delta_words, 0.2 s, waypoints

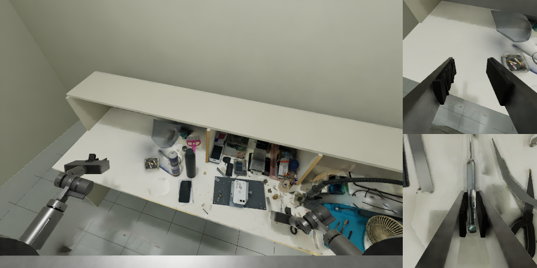R 445 1096 356, 10 91 41, 97 0 -24, 11. L -539 866 573, -2 67 74, 100 1 1, 37. Base. Camera 1114, 0 75 66, 100 0 0

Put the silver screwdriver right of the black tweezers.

R left 1 up 15 tipaway 0 close 11 L right 0 close 1 B500500501
